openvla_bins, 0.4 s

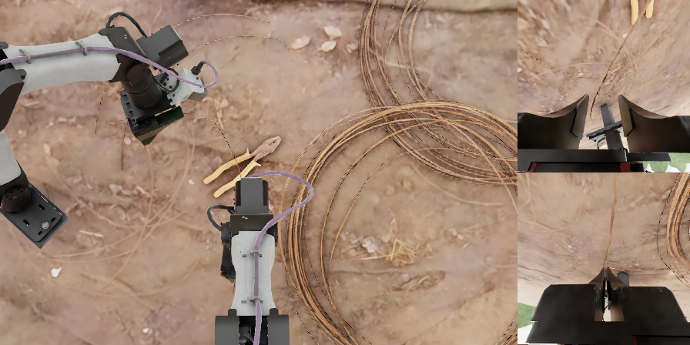R -44 193 1224, -18 28 94, 98 15 14, 1. L -227 -89 1296, 16 44 89, 34 82 -46, 54. Camera 1570, 0 -29 -96

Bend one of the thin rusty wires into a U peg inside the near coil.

128 128 128 128 128 128 0 131 128 128 127 131 125 161
